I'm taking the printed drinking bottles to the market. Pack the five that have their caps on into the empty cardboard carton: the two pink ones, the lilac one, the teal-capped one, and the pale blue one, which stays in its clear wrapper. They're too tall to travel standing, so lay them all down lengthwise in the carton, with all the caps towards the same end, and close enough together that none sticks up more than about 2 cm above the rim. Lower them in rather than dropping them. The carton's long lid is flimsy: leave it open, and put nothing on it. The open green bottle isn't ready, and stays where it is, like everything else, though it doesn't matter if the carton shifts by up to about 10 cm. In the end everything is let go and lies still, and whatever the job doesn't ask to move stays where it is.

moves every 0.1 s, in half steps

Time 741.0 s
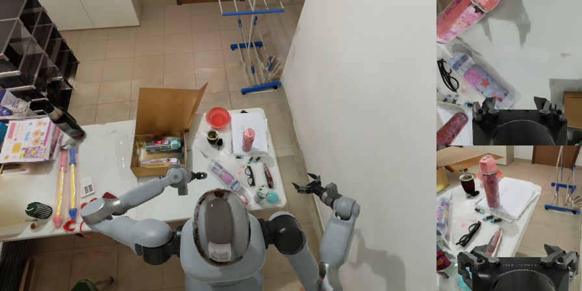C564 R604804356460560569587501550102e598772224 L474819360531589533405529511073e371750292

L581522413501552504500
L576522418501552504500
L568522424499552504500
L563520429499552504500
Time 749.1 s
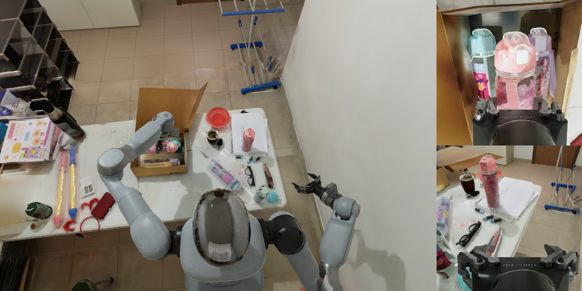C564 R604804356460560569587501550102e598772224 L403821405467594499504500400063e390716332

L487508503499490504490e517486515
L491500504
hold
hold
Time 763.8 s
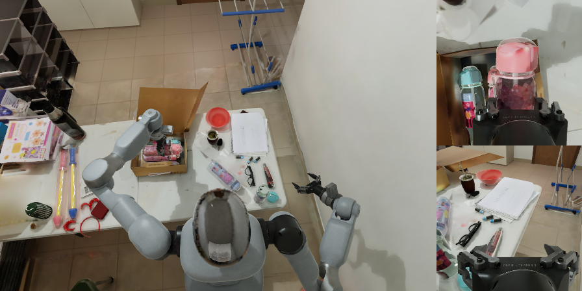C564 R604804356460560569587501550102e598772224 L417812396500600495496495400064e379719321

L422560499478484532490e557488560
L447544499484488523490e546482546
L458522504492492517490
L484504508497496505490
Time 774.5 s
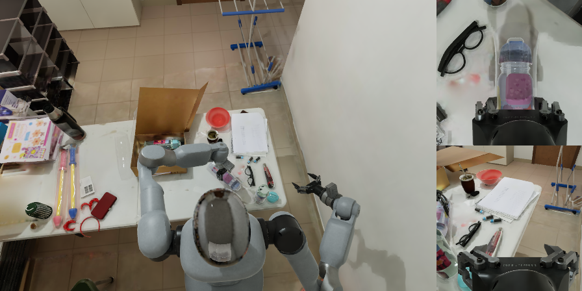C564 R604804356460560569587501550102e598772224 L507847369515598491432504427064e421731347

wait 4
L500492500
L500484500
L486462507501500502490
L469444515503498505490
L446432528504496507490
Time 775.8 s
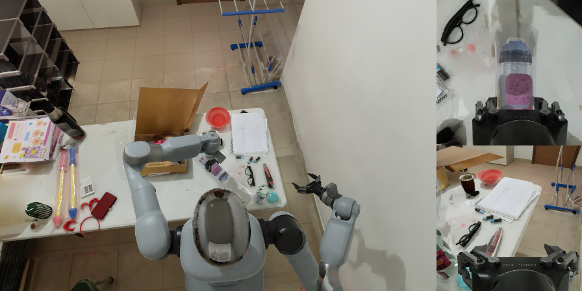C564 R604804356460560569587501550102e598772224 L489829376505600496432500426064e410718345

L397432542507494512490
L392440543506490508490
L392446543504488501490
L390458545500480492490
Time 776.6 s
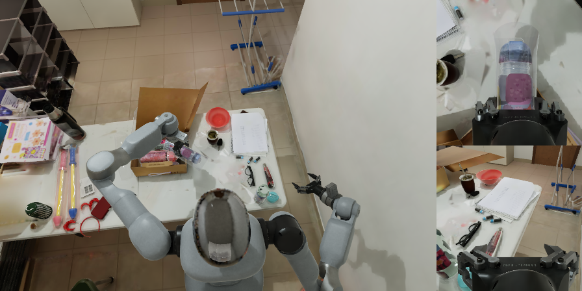C564 R604804356460560569587501550102e598772224 L445811395518598498454507411064e383711326

L379486556497462470490
L385494556497462479490
L383504555495460486490
L393516550495460497490
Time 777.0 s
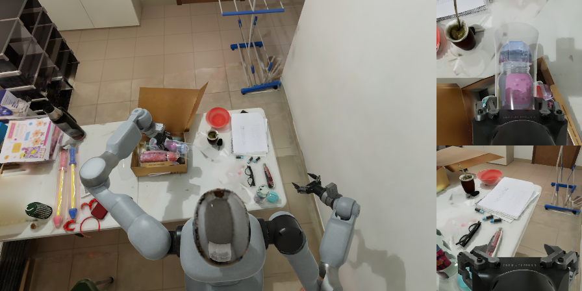C564 R604804356460560569587501550102e598772224 L427811404531595501476509403064e378714321

L391524547492460506490
L412532540490464516490
L425538535490468522490
L449530522494478517490
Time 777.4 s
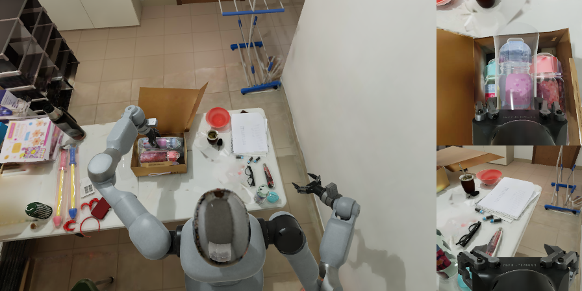C564 R604804356460560569587501550102e598772224 L407818413520598502502502400064e383717326

L464518514496484509490
L482506508499492506490
L493500502
hold
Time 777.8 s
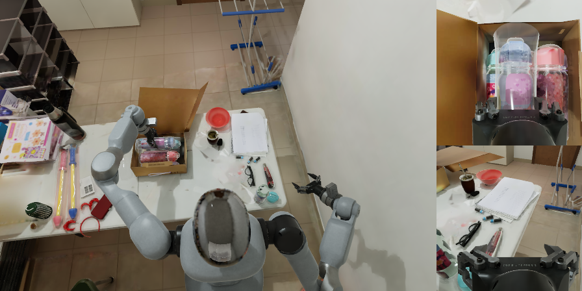C564 R604804356460560569587501550102e598772224 L404820414516599501507500400064e385717328

L501496502
L501496502
L501496502
L501496502
L501496502
L501496502
L501496502
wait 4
L500506500
L500512500
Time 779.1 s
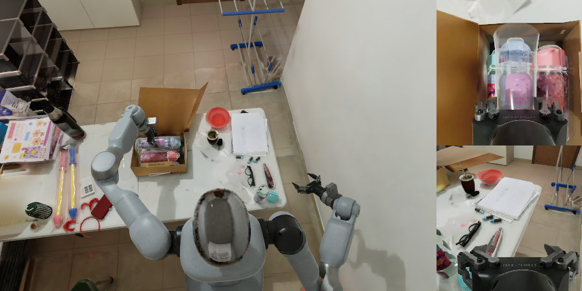C564 R604804356460560569587501550102e598772224 L404820414516599502507501400064e385718328

L498530500
L499544498499500498490
L499548496
L496544499
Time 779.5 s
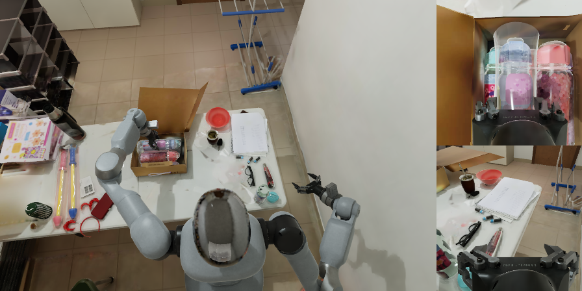C564 R604804356460560569587501550102e598772224 L404828414517599501507500400064e387721329

L496530501
L498520500
L498508501
hold
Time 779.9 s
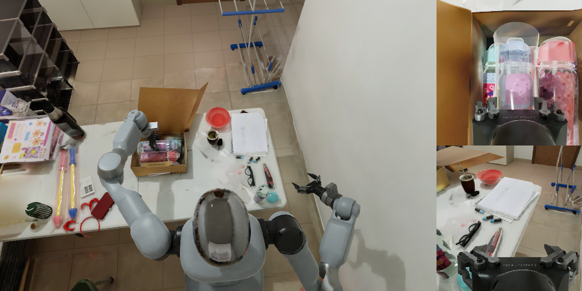C564 R604804356460560569587501550102e598772224 L403831414517599501507500400064e388723330

hold
hold
L500502498500500498514
L500502498500500498509
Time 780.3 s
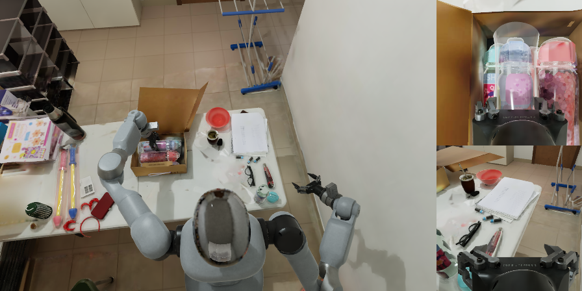C564 R604804356460560569587501550102e598772224 L404831414517598501507500400068e388723330

L499502498500500500508
L497502497
L497502497
L494502499
L494502499
L495502497
L497502497
L497502497
L494502499
L494502499
L494502499
L497502497
L497502497
L497502497
L497502497
L497502497
L496502499
L494500499
L494500499
L496500499
hold
L496500499
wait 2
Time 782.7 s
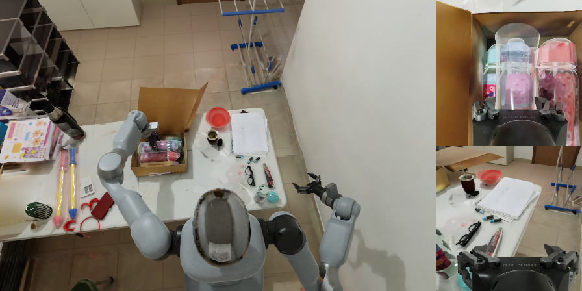C564 R604804356460560569587501550102e598772224 L404831414517598501507500400073e388723330

hold
L498492500
L496486499
L496462501
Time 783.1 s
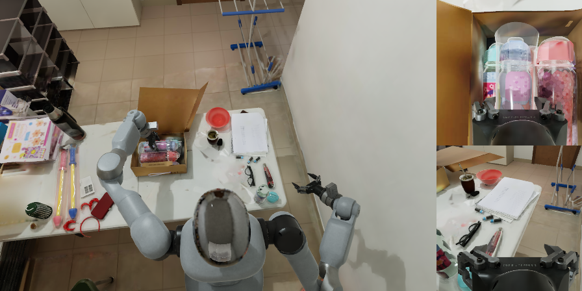C564 R604804356460560569587501550102e598772224 L403830414517598501507500400073e387723329

L496444501
L495420505
L495408503
L497394505
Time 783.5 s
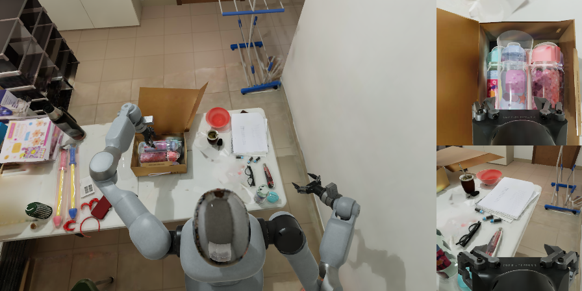C564 R604804356460560569587501550102e598772224 L401816413517599501507500400073e384716327

L499388504
L501396504
L501406504
L501434504
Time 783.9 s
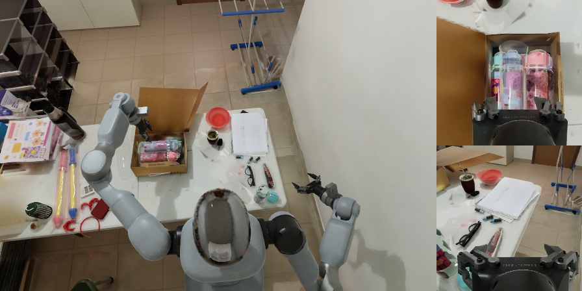C564 R604804356460560569587501550102e598772224 L400795413517599501507500400073e382707325

L501454504
L501480502e504478501
L501490502e504482501
hold
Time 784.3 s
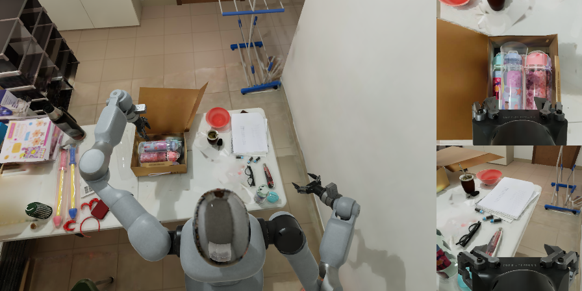C564 R604804356460560569587501550102e598772224 L399791413517599501508500400073e382704324

L509498504
L509498504
L509498504
L509498504
L509498504
L509498504
L507498504
L506498501
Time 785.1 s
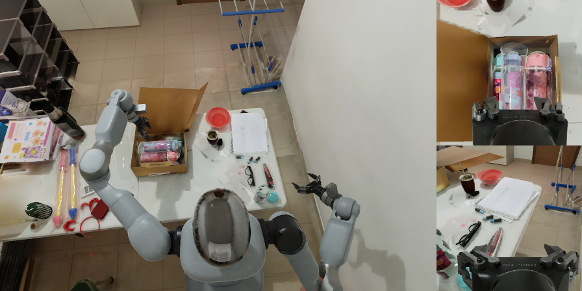C564 R604804356460560569587501550102e598772224 L400791414517598501507500400073e383704325

hold
hold
hold
hold
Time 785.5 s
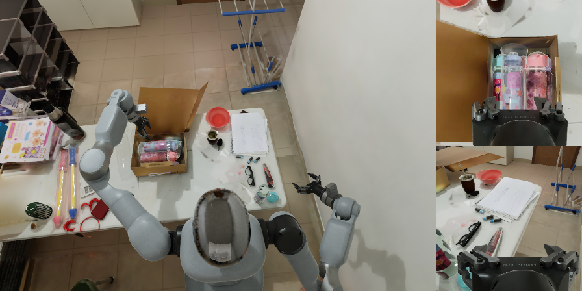C564 R604804356460560569587501550102e598772224 L400791414517598501507500400073e383704325

hold
hold
hold
hold
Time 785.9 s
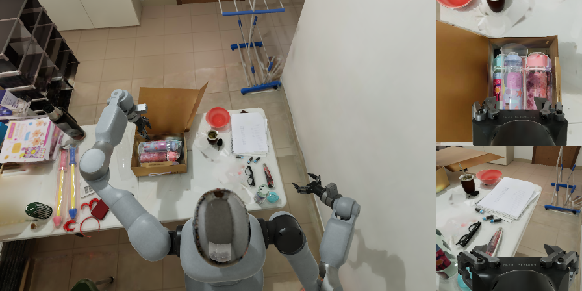C564 R604804356460560569587501550102e598772224 L400791414517598501507500400073e383704325

hold
hold
hold
hold
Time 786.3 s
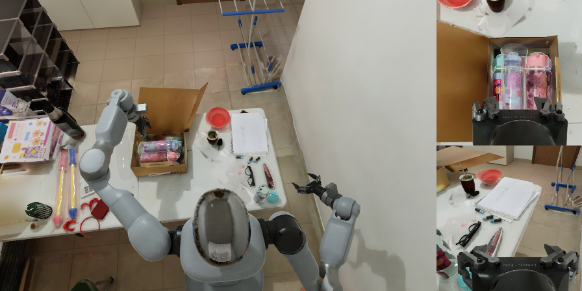C564 R604804356460560569587501550102e598772224 L400791414517598501507500400073e383704325

done
